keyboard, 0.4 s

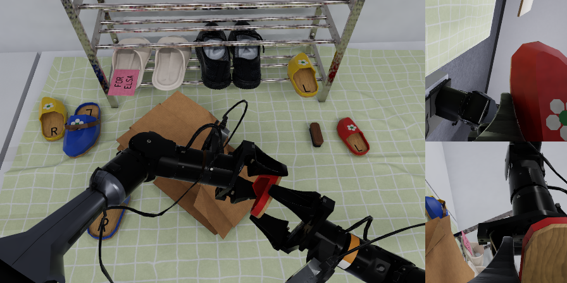R 87 501 197, -86 -17 48, 29 -94 20, 70. L 102 515 250, 95 29 -7, 30 -94 18, 62. Camera 777, 0 84 54, 100 0 0

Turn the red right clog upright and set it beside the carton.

R> d11 f3 s6 L> x40
